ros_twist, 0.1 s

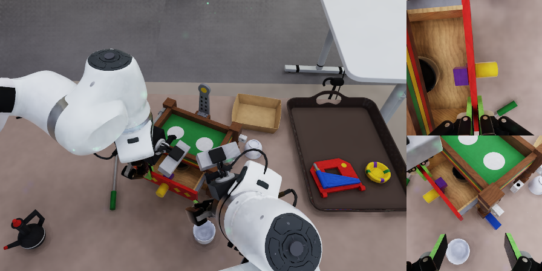R 335 -69 127, 57 24 -79, 43 -90 4, 88. L 415 96 91, 0 -3 -100, -90 43 -1, 9. Camera 12 -52 743, 63 2 -78, 3 -100 0

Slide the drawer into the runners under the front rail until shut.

right_twist: {linear: {x: 0.000, y: 0.000, z: 0.000}, angular: {x: 0.00, y: 0.00, z: 0.00}}
right_gripper: {position: 0.087}
left_twist: {linear: {x: 0.000, y: 0.000, z: 0.000}, angular: {x: 0.00, y: 0.00, z: 0.00}}
left_gripper: {position: 0.000}
